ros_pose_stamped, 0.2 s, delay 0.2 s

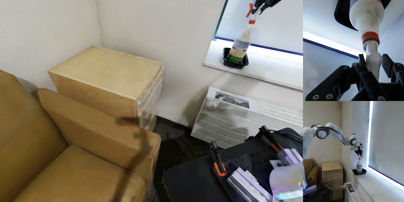R 671 -386 329, 41 -12 -90, 25 97 -1, 34. Camera 36 425 482, 67 -28 -69, -33 -94 7
pose: {position: {x: 0.6710, y: -0.3856, z: 0.3292}, orientation: {x: 0.123, y: 0.968, z: -0.032, w: 0.217}}
gripper: {position: 0.0342}

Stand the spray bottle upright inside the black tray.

pose: {position: {x: 0.6696, y: -0.3838, z: 0.3283}, orientation: {x: 0.122, y: 0.969, z: -0.026, w: 0.212}}
gripper: {position: 0.0702}
